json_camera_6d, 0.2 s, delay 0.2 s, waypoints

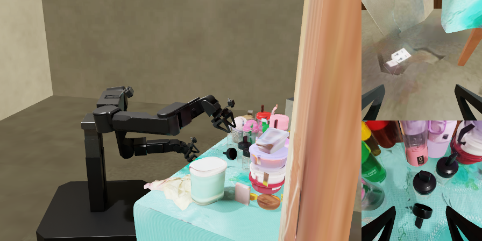R 244 37 1855, 65 75 -10, -48 31 -82, 72. L 115 232 2504, 86 43 28, 5 48 -88, 99. Base. Camera 832, 0 -94 -34
{"right": {"position": [0.244, 0.037, 1.855], "rotation": [0.586, -0.585, -0.561, -0.480, 0.307, -0.822], "gripper": 0.072}, "left": {"position": [0.115, 0.232, 2.504], "rotation": [0.512, -0.765, -0.391, 0.046, 0.479, -0.877], "gripper": 0.099}, "base": [0.000, 0.000, 0.000]}

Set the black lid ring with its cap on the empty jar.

{"right": {"position": [0.244, 0.037, 1.855], "rotation": [0.586, -0.585, -0.561, -0.480, 0.307, -0.822], "gripper": 0.073}, "left": {"position": [0.115, 0.232, 2.504], "rotation": [0.512, -0.765, -0.391, 0.046, 0.479, -0.877], "gripper": 0.099}, "base": [0.000, 0.000, 0.000]}
